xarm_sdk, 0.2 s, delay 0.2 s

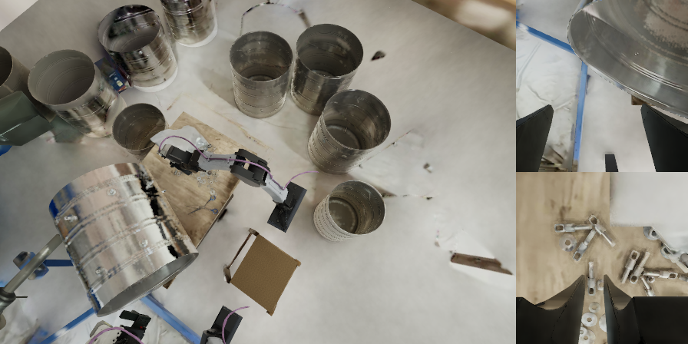R 494 -229 50, 59 4 -81, 5 -100 -1, 18. L 275 352 305, 83 -2 -56, -2 -100 0, 87. Camera -9 -16 1324, 14 -27 -95, -88 -48 0
right.set_servo_cartesian([494.3, -229.1, 49.7, -179.5, -36.0, 2.9])
right.set_gripper_position(177)
left.set_servo_cartesian([275.3, 351.7, 304.5, 179.9, -56.2, -1.0])
left.set_gripper_position(850)

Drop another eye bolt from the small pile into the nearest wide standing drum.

right.set_servo_cartesian([494.5, -225.8, 36.3, -180.0, -35.0, 3.2])
right.set_gripper_position(173)
left.set_servo_cartesian([275.3, 351.7, 304.6, 180.0, -56.3, -1.1])
